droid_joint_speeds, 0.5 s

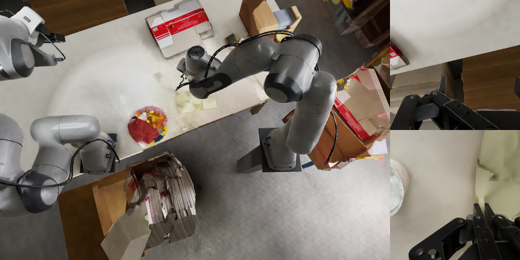R joints 60 21 -4 -131 3 152 -51, 300 -34 51, -1 0 -100, -97 -22 1, 9. L joints 2 -64 9 -160 4 126 4, 350 537 418, 50 1 -86, -2 100 -1, 88. Camera -247 -8 1247, 25 -2 -97, -2 -100 1

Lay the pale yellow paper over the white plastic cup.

[-0.07, -0.28, -0.01, 0.12, -0.04, -0.40, -0.05, 1.00, 0.00, 0.00, 0.00, 0.00, 0.00, 0.00, 0.00, 0.00]
